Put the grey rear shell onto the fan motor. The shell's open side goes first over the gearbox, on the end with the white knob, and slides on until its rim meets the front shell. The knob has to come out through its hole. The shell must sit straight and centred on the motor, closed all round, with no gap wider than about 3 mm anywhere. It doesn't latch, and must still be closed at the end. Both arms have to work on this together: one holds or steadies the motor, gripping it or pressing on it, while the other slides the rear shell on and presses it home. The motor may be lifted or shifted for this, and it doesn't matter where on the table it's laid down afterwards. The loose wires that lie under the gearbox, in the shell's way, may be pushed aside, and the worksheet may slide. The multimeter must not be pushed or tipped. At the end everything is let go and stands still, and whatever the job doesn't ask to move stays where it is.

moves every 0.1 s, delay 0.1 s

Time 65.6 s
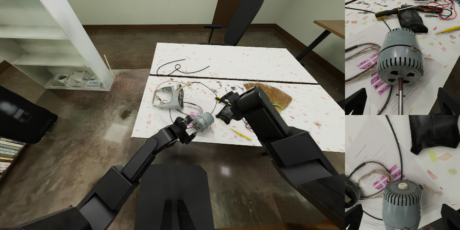C560 R571619329483594530554534423089e608587255 L526626307574546549555500417079e433609231

done
